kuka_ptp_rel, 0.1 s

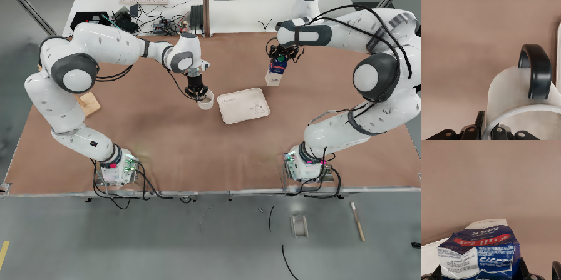R joints 5 -7 9 -132 0 128 19, 491 -401 238, 4 -1 -100, -8 -100 0, 71. L joints -26 17 -27 -115 -7 123 -52, 307 62 155, -28 -3 -96, 7 -100 1, 8. Camera -297 -16 1061, 37 1 -93, -2 -100 -2

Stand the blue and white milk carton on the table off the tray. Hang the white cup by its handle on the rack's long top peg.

R: PTP_REL {A1 -1.09, A2 2.84, A3 -0.93, A4 3.75, A5 -0.21, A6 -0.90, A7 -4.09}
R: GRIP(31.5)
L: PTP_REL {A1 1.41, A2 -4.63, A3 0.64, A4 -4.27, A5 -1.95, A6 -0.15, A7 3.95}
L: GRIP(0.4)
